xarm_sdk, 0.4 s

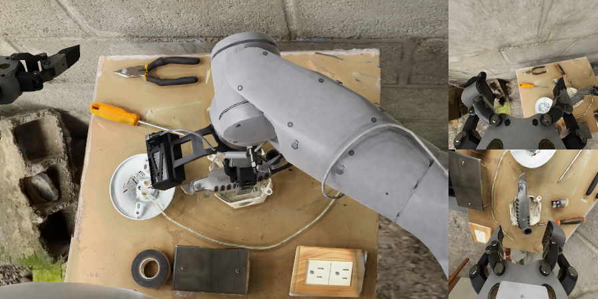R 348 -17 110, -6 24 -97, 96 27 1, 85. L 456 236 267, 82 -13 -56, -15 -99 0, 121. Camera 106 -192 956, 29 22 -93, 9 -98 -20
right.set_servo_cartesian([347.6, -16.8, 110.2, 179.5, -14.3, 105.9])
right.set_gripper_position(600)
left.set_servo_cartesian([455.9, 235.8, 267.2, 179.6, -55.6, -8.4])
left.set_gripper_position(850)

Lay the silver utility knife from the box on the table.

right.set_servo_cartesian([346.6, -12.9, 108.1, 179.6, -14.0, 107.3])
right.set_gripper_position(601)
